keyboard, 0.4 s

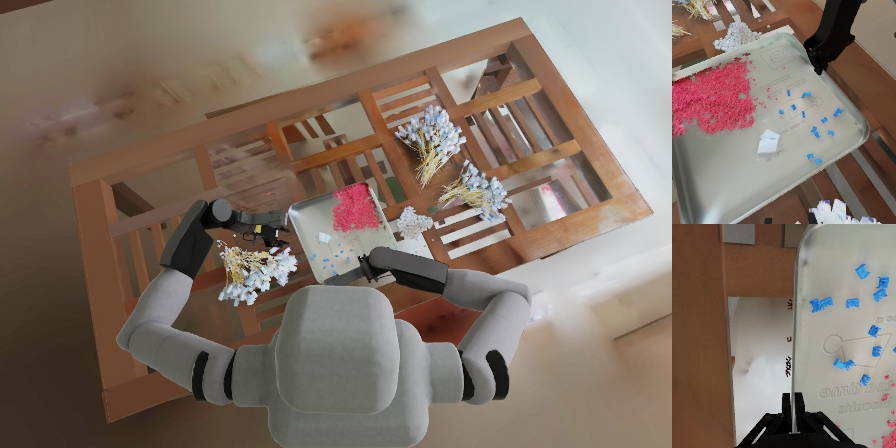R 83 1219 264, -7 99 16, -37 -17 91, 3. L -166 1145 352, 60 80 1, -7 6 -100, 32. Camera 1274, -1 95 32, 100 1 0

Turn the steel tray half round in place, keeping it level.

R> d1 x3 L> x1
